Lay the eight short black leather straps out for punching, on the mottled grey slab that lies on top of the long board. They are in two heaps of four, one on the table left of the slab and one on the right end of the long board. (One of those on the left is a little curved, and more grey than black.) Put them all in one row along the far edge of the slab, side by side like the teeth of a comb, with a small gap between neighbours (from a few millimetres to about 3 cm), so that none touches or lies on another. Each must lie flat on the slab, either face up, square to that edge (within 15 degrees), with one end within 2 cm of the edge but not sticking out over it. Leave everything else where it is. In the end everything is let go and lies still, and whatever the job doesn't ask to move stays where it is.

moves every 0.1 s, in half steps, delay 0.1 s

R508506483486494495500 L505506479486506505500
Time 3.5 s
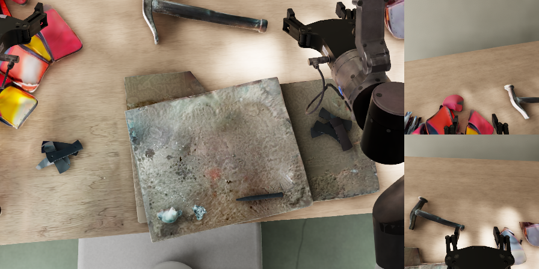C579 R553678329487559580599501516071e579668205 L441676329512558581599499486071e417669205

R514512468473490493500 L509512457473510510500
R523504462473490490500 L514508448473512510500
R533510452472488484500e646408528 L507520430466514515500e356416533
R529510461480490487500e603426519 L502518440472512514500e394432526
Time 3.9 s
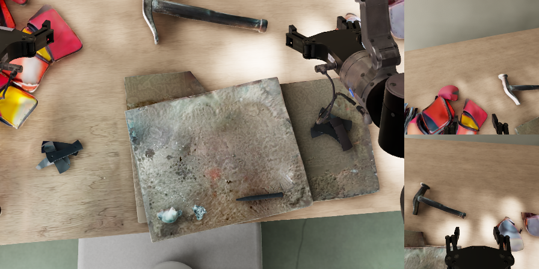C579 R555681321484573566597501523071e594660210 L444678321516571569598498479071e405663209

R531510461481492486500e580430512 L503520432474512515500e417438521
R527514453478492489500 L506518432476510515500
R526510462482492491500 L509514447481508509500
R525512459482492491500e554430508 L513512450482510507500e459458519
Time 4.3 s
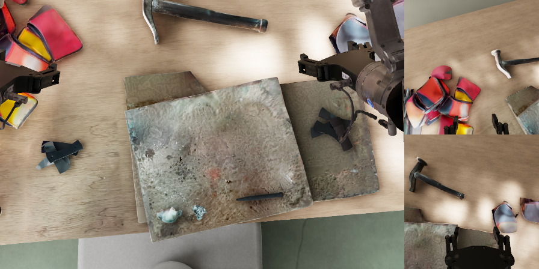C579 R559683313485582555596499528071e609647212 L446682308514582555596501473071e392653213

R529514451478492489500e556420509 L511514438478510509500e448442526
R528512459480492490500 L505512446482508511500
R522508467483492492500 L506510455483508510500
R518510469483494492500e530440517 L510510460482508507500e469452535
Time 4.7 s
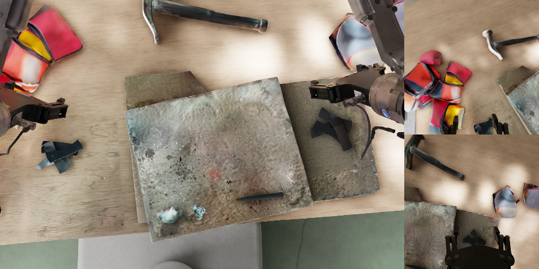C579 R564686303486591539594499535071e618634214 L449686295513591539594501466071e384644217

R517508473483494492500e527440517 L507508468485508506500e467444535
R519506481488494493500 L500506473488506506500
R513502492495498496500 L500502487495502504500
R507502490492498497500 L500502490495504504500
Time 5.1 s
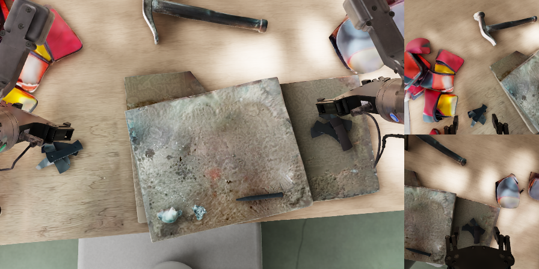C579 R566687299488594531592499538071e621626216 L450687289512595531593501463071e380637223

R505504486490496497500e511464518 L501502486492504504500e486462529
R512500491492496494500 L498502489491504506500e487460530
R510500493494498495500 L497502490492504504500
R509502494492496497500 L499502492492502504500
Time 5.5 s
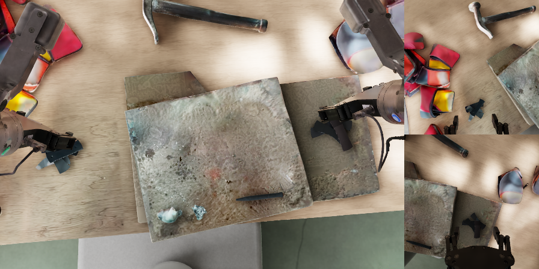C579 R567688296490597524591500541071e623620219 L451688286511597523591500459071e378631228

R509502492491496496500e507466518 L500504490492502504500e494470525
R509498494494498495500 L498500493495504504500
R506496502
R505498504
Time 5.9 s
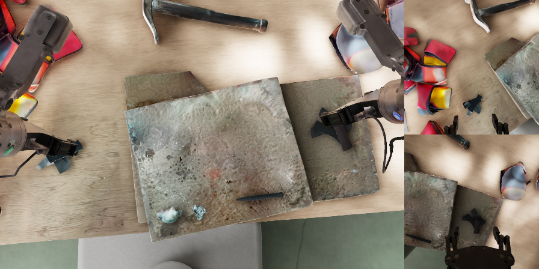C579 R568689294491598519591500542071e624616221 L451689283510598519590499457071e377627231

L496500502
L496502502
hold
hold
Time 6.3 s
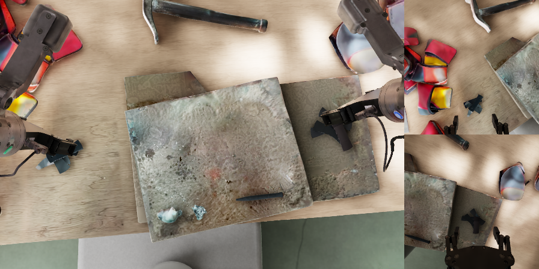C579 R568689294491598519591500542071e624615222 L451689284509598519590500457071e378627231

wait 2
R505512494495486496460 L504514498495514504460
R507524488490472493460 L507528498491528508460
R517528488490468490471 L514540498488532509472e517506540
R520528490491468488490 L514544498490530507490e520504540
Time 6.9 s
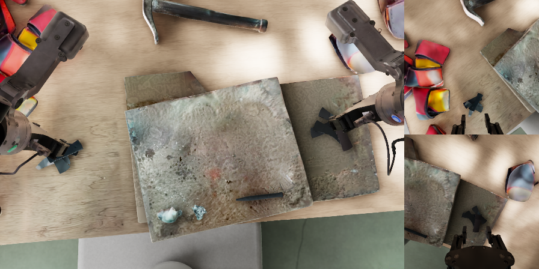C579 R569693291492599513584500554036e624611225 L452693283507599513584501446037e379629234

R514516495495480494500 L509528502494518505500
R506512499495484496500 L508524499495514504500
R505520494495482496500 L510526500495516504500
R503520492495484496500 L507524500495516506500
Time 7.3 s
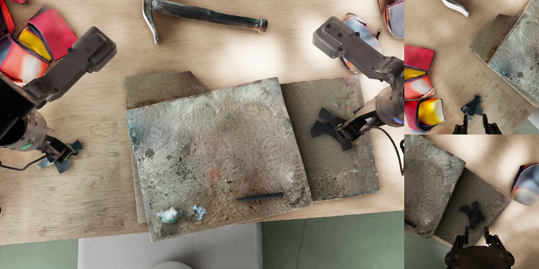C579 R572697290495600507575499567031e624606229 L453700282505600507575501434031e382628240

R500516493495488496500 L505518504496514505500
R500510497498492499500 L504510501499508502500e504472525
R500508497498492499500 L502508501498508503500
R501510496497488498500 L503508502498512503500
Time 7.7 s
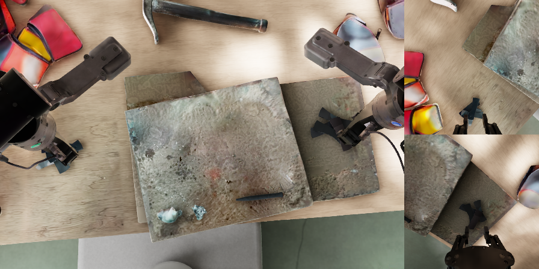C579 R573701288497600504568499573031e623605232 L454704282502600503569501427031e383622247

R501510496495486496500 L506510502498514503500
R500510497495488496500e493484522 L504512501495514504500e514468535
R500510497497488498500e493482522 L504512501495514504500
R499504502498492499500 L501506506500508503500
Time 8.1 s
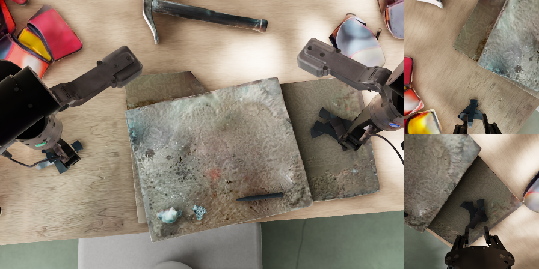C579 R574703287500600500561500579031e622604234 L455707282500600500561499421031e385617253

R498500503500460500500 L502500501502540501500
R496500502500424500500 L503498500500578500500e524406548
R497498498500410500500 L498496499499598502500e539380559
R498496499500412500500 L491496498499614504500e550372557
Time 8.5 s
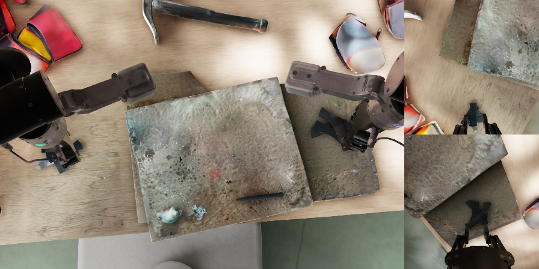C579 R574704287500600500520500598031e621600237 L457707283503600501535500406031e389607258

R498496499500416500500 L482494494498626509500e553378549
R497498500500416500500 L474494491499630512500e550398537
R498498499500416500500 L472494491499624512500e539422524
R500498500500416500500e501506498 L478496493498612509500e529448514
